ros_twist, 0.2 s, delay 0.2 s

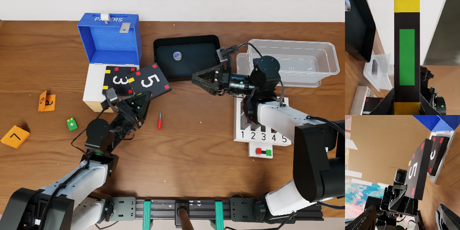R 365 -33 219, 13 99 -2, 25 -5 -97, 55. L 323 109 191, 80 -60 -3, 4 0 100, 14. Camera 62 33 786, 32 0 -95, 1 -100 0

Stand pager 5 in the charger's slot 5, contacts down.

right_twist: {linear: {x: 0.003, y: 0.025, z: 0.007}, angular: {x: 0.01, y: -0.02, z: -0.03}}
right_gripper: {position: 0.055}
left_twist: {linear: {x: -0.001, y: 0.000, z: -0.001}, angular: {x: -0.01, y: 0.01, z: -0.41}}
left_gripper: {position: 0.000}
